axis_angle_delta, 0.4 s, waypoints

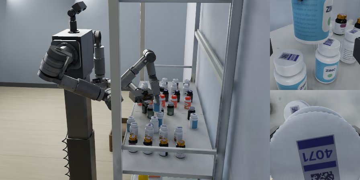R 524 -98 184, 21 4 -98, 16 -99 -1, 50. L 480 -38 143, 55 -82 -14, -83 -56 1, 67. Camera 558 -1776 867, -10 93 -34, 99 10 0

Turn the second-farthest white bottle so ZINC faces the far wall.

right gripper: 3.5
left position: 4.0 -5.9 -0.1; rotation: -0.96 -0.17 0.23 0.6; gripper: 6.8
